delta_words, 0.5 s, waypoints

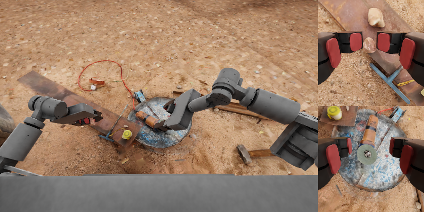R 21 738 465, -38 85 38, 42 -21 88, 106. L -434 867 523, 6 92 39, 97 -15 21, 3. Base. Camera 951, 0 80 59, 100 0 0

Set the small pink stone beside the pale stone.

R right 0 tipaway 0 close 1 L right 3 down 14 away 5 tipaway 0 close 3 B500500500
